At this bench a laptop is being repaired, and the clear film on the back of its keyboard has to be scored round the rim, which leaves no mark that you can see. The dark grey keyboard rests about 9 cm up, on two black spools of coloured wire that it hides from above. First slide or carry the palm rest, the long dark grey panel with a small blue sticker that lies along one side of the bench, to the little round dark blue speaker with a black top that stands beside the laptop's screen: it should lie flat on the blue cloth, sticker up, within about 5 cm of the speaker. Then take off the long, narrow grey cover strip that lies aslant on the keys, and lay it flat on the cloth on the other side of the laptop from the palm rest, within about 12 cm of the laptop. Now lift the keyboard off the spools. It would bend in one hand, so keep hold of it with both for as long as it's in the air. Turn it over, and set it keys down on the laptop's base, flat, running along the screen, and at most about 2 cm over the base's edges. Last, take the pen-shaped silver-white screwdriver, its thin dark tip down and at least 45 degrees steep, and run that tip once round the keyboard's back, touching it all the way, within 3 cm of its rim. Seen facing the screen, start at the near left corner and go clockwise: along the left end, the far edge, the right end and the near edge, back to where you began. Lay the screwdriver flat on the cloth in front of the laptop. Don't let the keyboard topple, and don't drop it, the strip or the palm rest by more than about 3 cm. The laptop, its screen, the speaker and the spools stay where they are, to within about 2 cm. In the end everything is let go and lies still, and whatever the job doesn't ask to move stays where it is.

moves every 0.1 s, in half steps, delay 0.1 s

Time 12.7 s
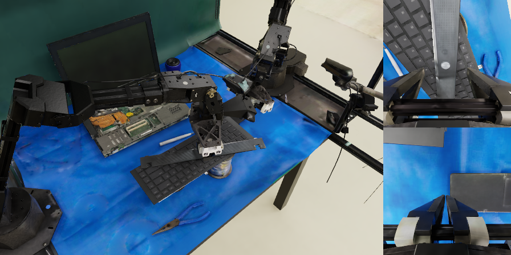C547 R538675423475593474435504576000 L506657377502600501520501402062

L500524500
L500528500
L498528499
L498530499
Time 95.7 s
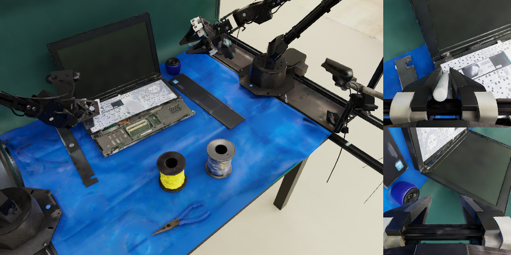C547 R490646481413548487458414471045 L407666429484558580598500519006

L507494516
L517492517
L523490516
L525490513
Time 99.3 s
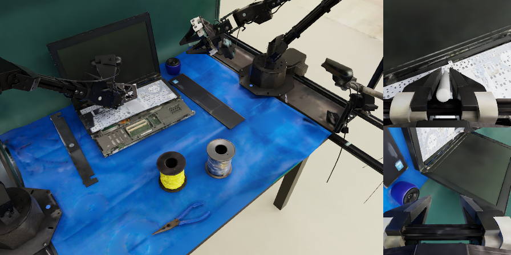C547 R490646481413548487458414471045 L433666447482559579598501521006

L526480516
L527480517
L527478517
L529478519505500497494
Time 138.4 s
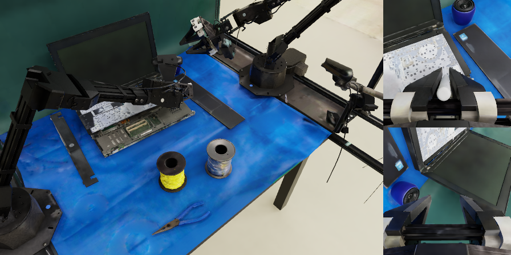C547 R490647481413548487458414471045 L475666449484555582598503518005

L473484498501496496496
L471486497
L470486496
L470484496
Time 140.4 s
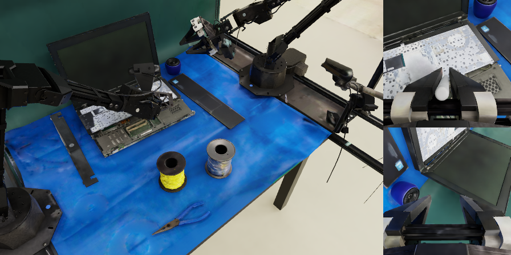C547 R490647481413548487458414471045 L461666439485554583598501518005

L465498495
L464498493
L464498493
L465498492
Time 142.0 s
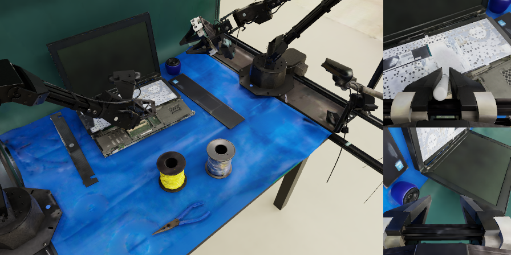C547 R490647481413548487458414471045 L448666430485554583598500518005

L462506489
L461508488
L462508486
L462508489
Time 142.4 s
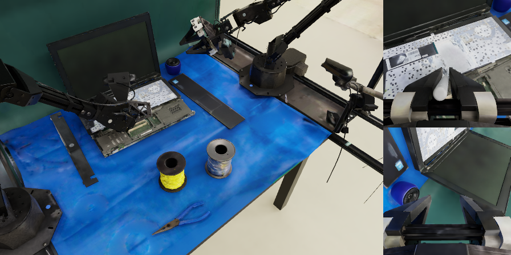C547 R490647481413548487458414471045 L445666428485554583598500518005

L463508488
L461510488
L462508486
L459512487497496500496
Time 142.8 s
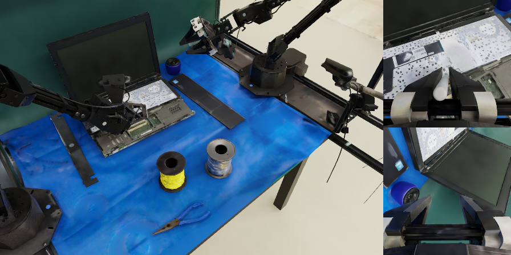C547 R490647481413548487458414471045 L442666426485553583598500518005

L460512485
L460510485496494499496
L460512485494494501496
L460512485494494501496
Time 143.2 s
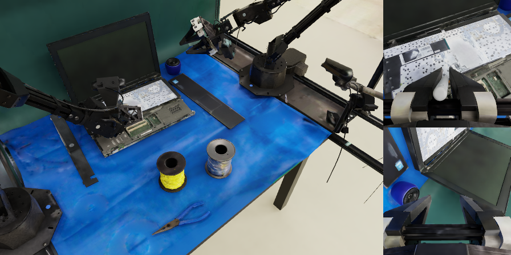C547 R490647481413548487458414471045 L439666424486553584598499517005

L460512485494494501496
L462512486494494501496
L459512487496494502496
L460514485496494502496
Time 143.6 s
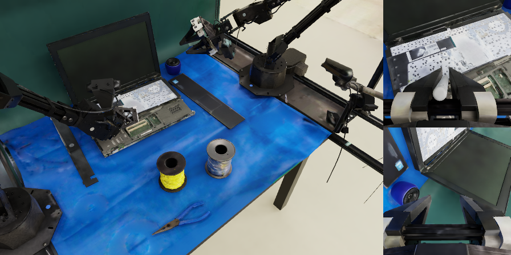C547 R490647481413548487458414471045 L436666422486553584598499517005

L459514484494494501496
L459514484494494501496
L457516483494494501496
L457514483494494501496
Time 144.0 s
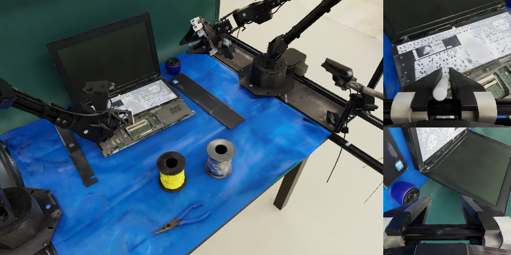C547 R490647481413548487458414471045 L433666420486553584599499517005

L457516483494492501496
L457516483493492502496
L457516483493494502496
L460516482493494502496
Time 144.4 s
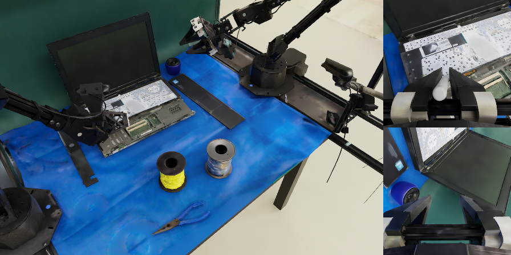C547 R490647481413548487458414471045 L429666417486553584599499517005

L460518482493494502496
L460518482494494501496
L458518481494494501496
L457520480493492502496
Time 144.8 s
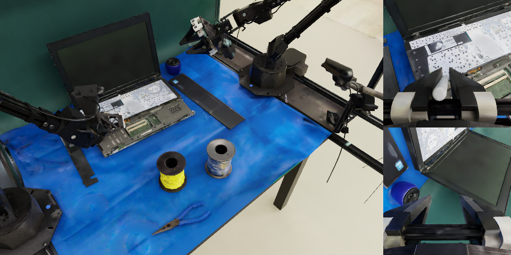C547 R490647481413548487458414471045 L427666416487552584599498517005

L457520480493492502496
L455520479493492502496
L455520479492494504496
L458520481492494504496
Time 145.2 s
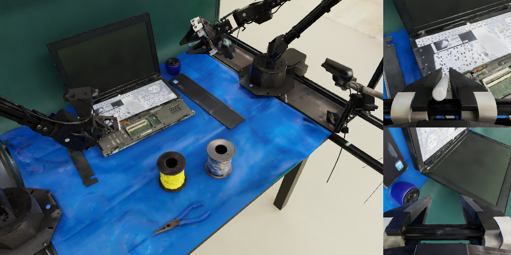C547 R490647481413548487458414471045 L424666414486552584598498517005

L458518481493494502496
L457516480493492502496
L455516479493492502496
L460516480492494504496
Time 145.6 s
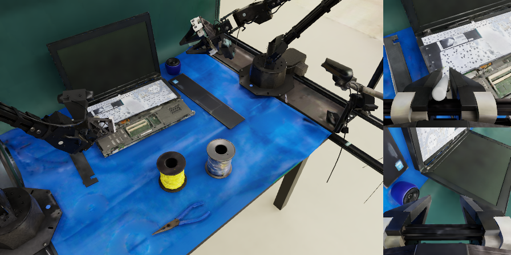C547 R490647481413548487458414471045 L421666412486552584599498517005

L466512490492494504496
L473510501493494502496
L478506508494492501496
L479504513496492502496
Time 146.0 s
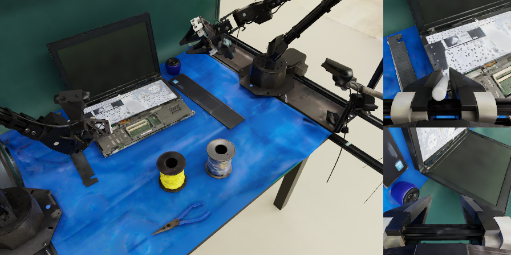C547 R490647481413548487458414471045 L419666411486553584599499517005

L482502516496492502496
L487500518496494502496
L492500516
L493500512
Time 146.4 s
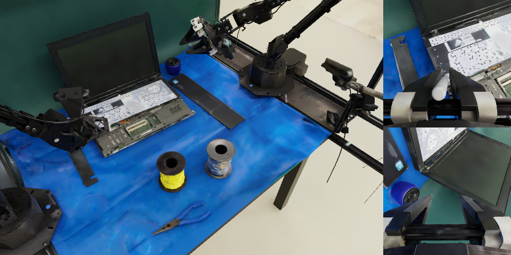C547 R490647481413548487458414471045 L417666413484554583598501519005

L495500506
L495500506
L496502505
L496502505
L496502505
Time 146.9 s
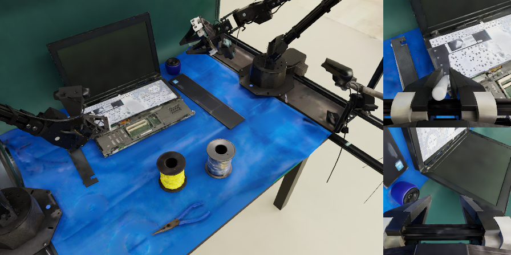C547 R490647481413548487458414471045 L417666413483554582598501519005

L496502505
L496502505
L496502502
L496502502
L501486498494498501496
L506470492492500504496
L523470488483502504496
L543472489479506503496
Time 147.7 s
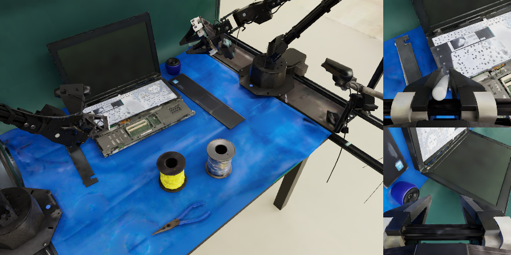C547 R490647481413548487458414471045 L416664412480559578598507519005

L563482487473510504496
L573488488471512504496
L576492487466514506496
L576496487464512506496
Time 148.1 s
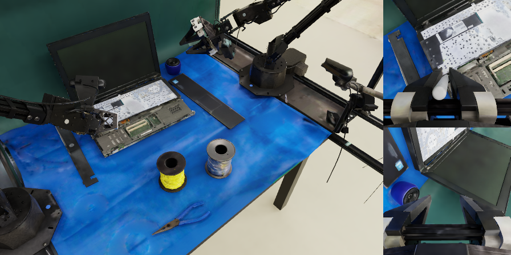C547 R490647481413548487458414471045 L426663409481572566598517509005

L571496486462510505496
L568496487461510506496
L565496484461510506495
L565494484461510504495
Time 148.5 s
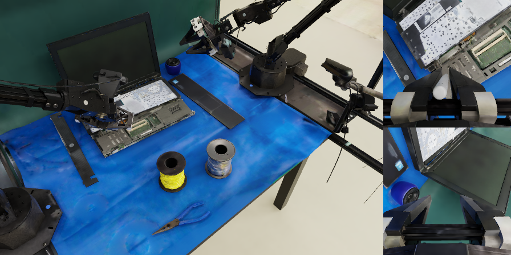C547 R490647481413548487458414471045 L436665407479585548597525497005

L561496483461510504495
L560496485461510504495
L560496487462510502495
L557496488462512502495
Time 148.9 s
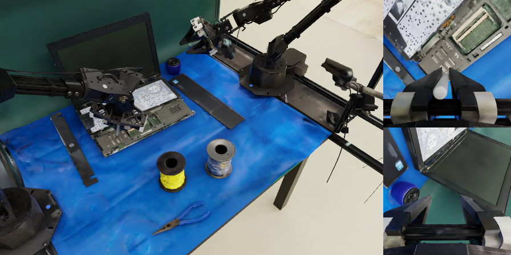C547 R490647481413548487458414471045 L445666404477594525594528483005

L556496492462512499495
L554498495462510499495
L555498496462510499495
L554498495463512501495
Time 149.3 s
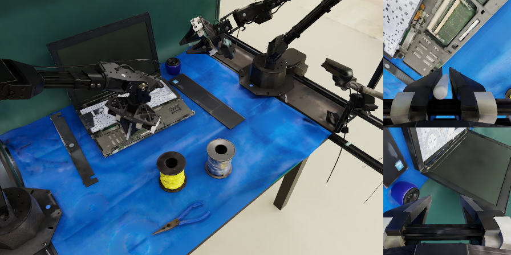C547 R490647481413548487458414471045 L453669401475597502592524468005

L554496495463514501495
L553494492462512499495
L553492489462512499495
L553490487462514499495
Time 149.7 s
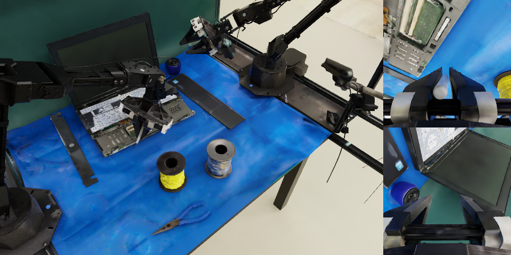C547 R490647481413548487458414471045 L460671399471594482588518456005

L554488482462514499495
L555488478462516499495
L556502476464516499495
L555516478466518497495
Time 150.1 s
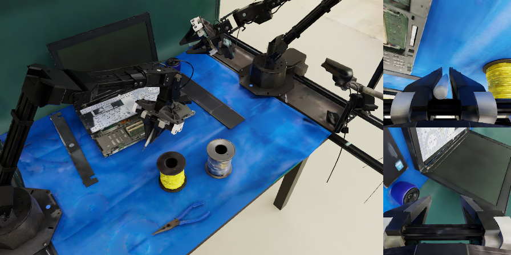C547 R490647481413548487458414471045 L468674396466585459583507444005

L546524486478512495495
L532524496489508494495
L523508504498504493495
L517494504502502494495
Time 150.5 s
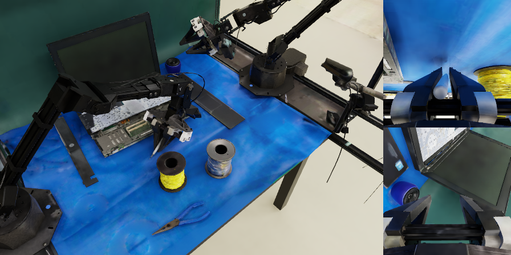C547 R490647481413548487458414471045 L472681394463579452580501440005

L516482503504502493519
L514478502504502493519
L514478502504502493515
L514478502505502494500
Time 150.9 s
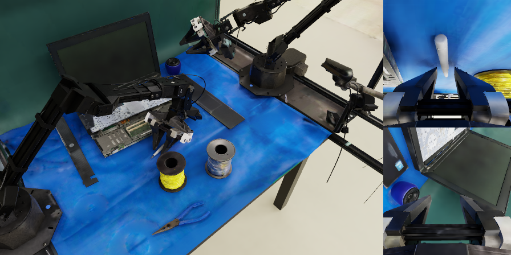C547 R490647481413548487458414471045 L472682395463579451580500439023

L514478502505502494500
L513478503504500495500
L510482501
L507456501
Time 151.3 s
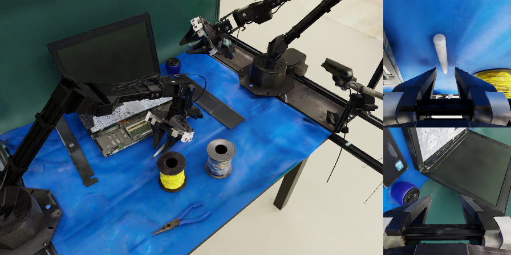C547 R490647481413548487458414471045 L473681395463580452579500439023

L503430500
L494414498503500497510
L485414493501500498510
L478416489500500500516
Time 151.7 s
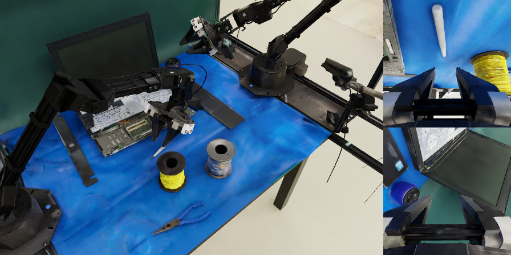C547 R490647481413548487458414471045 L473668395465581453579499439033

L472420487499500502511
L479450491499498502506
L485478496
L490498499
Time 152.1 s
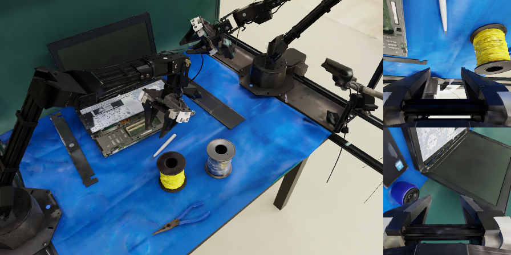C547 R490647481413548487458414471045 L471658393465581454578499438043

L492500501
L492500501
L493500502
L493500502
L496500502
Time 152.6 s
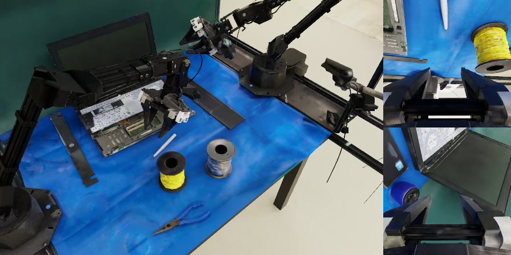C547 R490647481413548487458414471045 L470658393465581453579499438043

hold
hold
hold
hold
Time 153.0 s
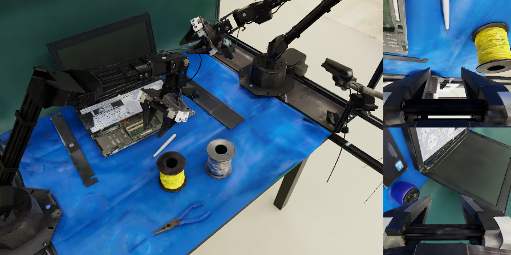C547 R490647481413548487458414471045 L470658393465581453579499439043

hold
hold
hold
hold
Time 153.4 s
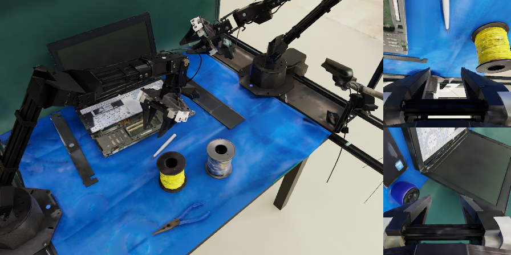C547 R490647481413548487458414471045 L470658393465581453579499439043

hold
hold
hold
hold
